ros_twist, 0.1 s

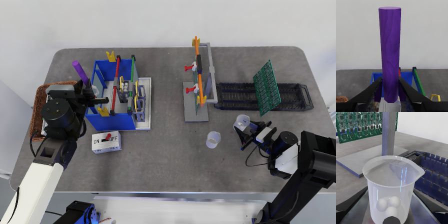R 377 -268 63, 74 65 -17, 66 -75 3, 48. L 372 286 345, 98 4 -18, 4 -100 0, 18. Camera -7 5 870, 47 4 -88, 4 -100 -2

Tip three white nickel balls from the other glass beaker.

right_twist: {linear: {x: 0.024, y: 0.045, z: 0.234}, angular: {x: -0.18, y: -0.10, z: 0.14}}
right_gripper: {position: 0.003}
left_twist: {linear: {x: 0.000, y: 0.000, z: 0.000}, angular: {x: 0.00, y: 0.00, z: 0.00}}
left_gripper: {position: 0.000}
